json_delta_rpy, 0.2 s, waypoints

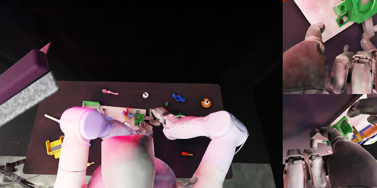R 428 -101 36, 5 35 -93, -99 14 0, 17, tips -49 -76 197, -46 -101 197, -28 -74 101, -8 -76 93, 11 -84 84. L 353 -45 51, 55 14 -82, 22 -98 -2, 67, tips -56 57 198, -56 137 198, -28 79 96, -7 80 91, 12 87 82. Camera 74 -35 1201, 41 -1 -91, -3 -100 0

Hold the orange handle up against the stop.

{"right": {"position": {"x": 0.9, "y": 2.7, "z": 0.0}, "rotation": {"roll": 0.0, "pitch": 0.0, "yaw": -0.1}, "grip": 0.00, "thumb": {"thumb_x": -0.1, "thumb_y": 0.2, "thumb_z": 0.1}, "ring": {"ring_x": 0.0, "ring_y": 0.1, "ring_z": 0.1}}, "left": {"position": {"x": -0.2, "y": -0.2, "z": 0.0}, "grip": 0.69, "thumb": {"thumb_x": 0.1, "thumb_y": 0.3, "thumb_z": 0.0}, "index": {"index_x": 0.3, "index_y": -0.7, "index_z": 0.0}}}
